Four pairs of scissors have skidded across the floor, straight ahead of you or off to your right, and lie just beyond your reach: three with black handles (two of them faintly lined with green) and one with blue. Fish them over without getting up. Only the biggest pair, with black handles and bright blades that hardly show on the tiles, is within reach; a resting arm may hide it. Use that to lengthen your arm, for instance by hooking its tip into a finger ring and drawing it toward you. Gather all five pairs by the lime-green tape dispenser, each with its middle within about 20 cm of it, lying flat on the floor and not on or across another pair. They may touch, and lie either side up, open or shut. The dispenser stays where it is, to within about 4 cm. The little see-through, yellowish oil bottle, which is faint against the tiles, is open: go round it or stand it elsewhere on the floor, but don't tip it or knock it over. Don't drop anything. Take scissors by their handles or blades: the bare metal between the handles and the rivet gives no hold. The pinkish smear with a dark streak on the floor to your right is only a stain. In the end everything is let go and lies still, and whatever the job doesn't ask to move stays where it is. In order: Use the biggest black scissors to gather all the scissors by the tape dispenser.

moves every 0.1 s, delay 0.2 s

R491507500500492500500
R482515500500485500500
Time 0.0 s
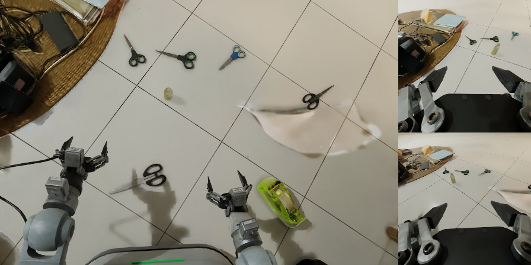C578 R549716251484558580598498521102e583639110 L444715277510559580599500487101e426661127

R480520499499482499500
R479521499499481499500
R480520500500481499500
R481520500500482499500
R480520499499482499500
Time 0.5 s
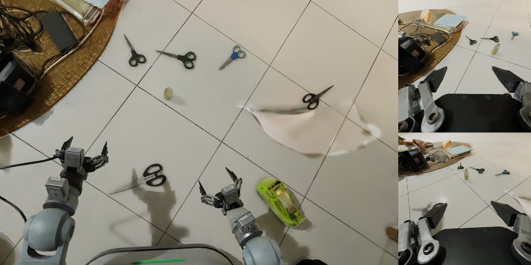C578 R538724250460558571586497551102e594642120 L444715277510559580599500487101e426661127

R480520499499481500500
R480520500499481500500
R481521500499482499500
R480520500500482499500
R480520499500481499500
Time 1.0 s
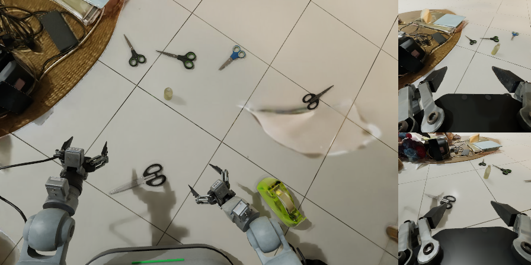C578 R527734250439559553564498577102e602648136 L444715277510559580599500487101e426661127

R481520500499482499500
R481520501499482499500
R480520500500481500500
R481520500500482500500
R481521500499482499500
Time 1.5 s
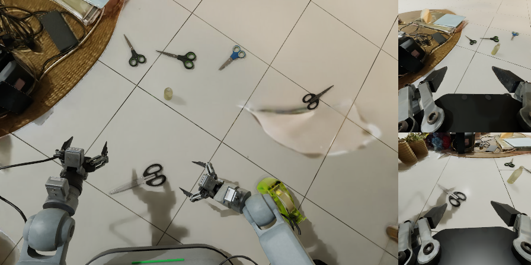C578 R517743249425560529535498594102e603655154 L444715277510559580599500487101e426661127

R480520500499482499500
R480519502500482499500
R481520500500482499500
R481520500499482500500
R481521501499482499500
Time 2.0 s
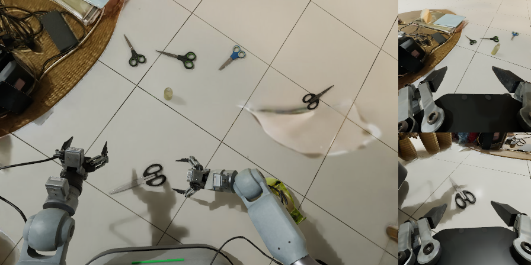C578 R507751248421561505505498600102e598661172 L444715277510559580599500487101e426661127

R483520501499483499500
R486516501499486499500
R490514500499489499500
R495508500500494500500
R496507500500495499500
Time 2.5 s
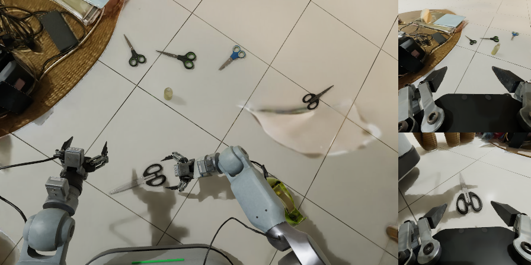C578 R498759248423561483477499597102e587665190 L444715277510559580599500487101e426661127

R496508499499494499500
R492505500500494500500
R495506500500495500500
R496507498499495500500
R495506500500495499500
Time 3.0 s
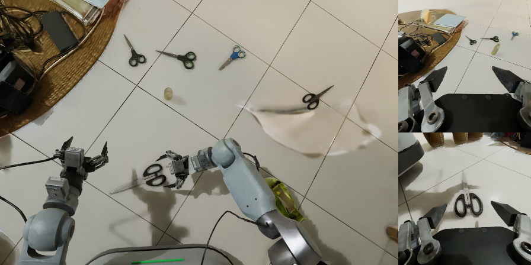C578 R495762248425561476469499595102e581666198 L444715277510559580599500487101e426661127

R496505500500495499500
R497503499
hold
hold
hold
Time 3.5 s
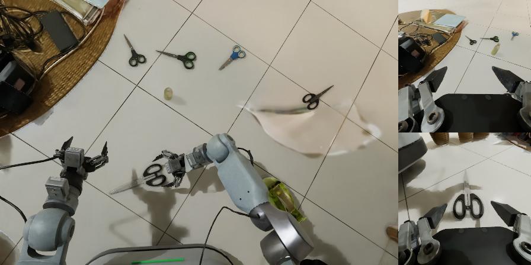C578 R494764248427561471463500593102e577666202 L444715277510559580599500487101e426661127

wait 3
R499502500
R498505499
R498505499
R498506500
R498507501
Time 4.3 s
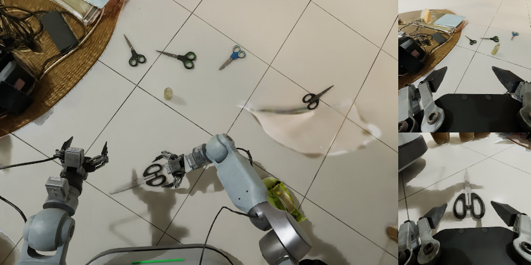C578 R493766247427561470462500593102e576666203 L444715277510559580599500487101e426661127

R498506500
R499506499e500497506
R498506500e500497508
R500506500
R499506500
